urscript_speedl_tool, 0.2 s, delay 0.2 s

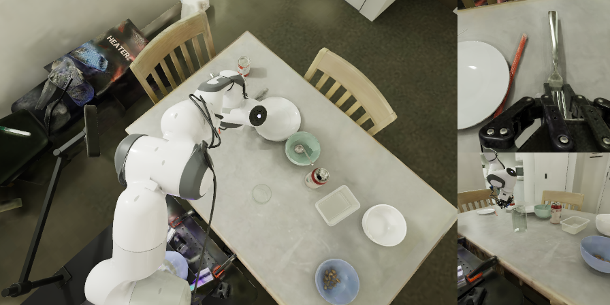R -11 1082 548, -31 77 56, 87 0 49, 23. Camera 1107, -1 96 28, 100 1 0

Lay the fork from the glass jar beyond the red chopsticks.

speedl(in_tool([-0.018, -0.003, 0.020, 0.00, 0.00, 0.00]), a=5)
rq_move(254)
